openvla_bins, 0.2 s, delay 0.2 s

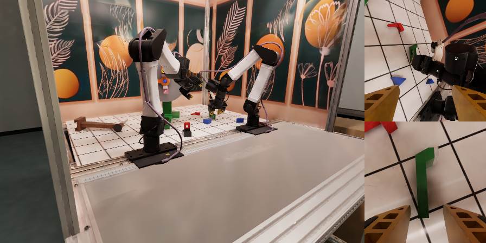R 211 -54 1285, -11 69 71, 97 -7 22, 40. L 75 -171 1109, 48 21 85, 61 -77 -16, 65. Camera 328, 0 -96 -26

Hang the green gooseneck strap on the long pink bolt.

127 131 131 128 128 128 108 128 128 128 128 128 128 180
